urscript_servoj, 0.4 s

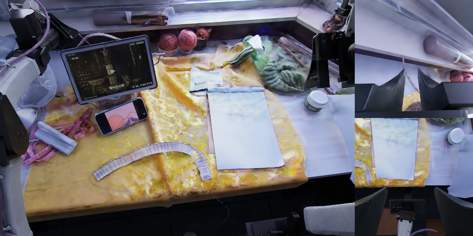R joints -11 85 111 -87 -6 -9, 275 -373 311, 50 1 -86, -1 -100 -2, 87. L joints -1 146 125 4 12 -34, 704 268 135, 93 -21 -29, 0 -81 59, 23. Camera 1 0 711, 49 -8 -87, -13 -99 2
servoj([-0.1957, 1.4811, 1.9445, -1.5188, -0.1038, -0.1523]) # right
rq_move(0) # right
servoj([-0.0134, 2.5406, 2.1746, 0.0629, 0.2024, -0.5969]) # left
rq_move(189) # left

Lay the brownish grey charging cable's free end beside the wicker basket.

servoj([-0.0127, 2.6212, 2.2020, 0.0976, 0.1685, -0.6664]) # left
rq_move(190) # left
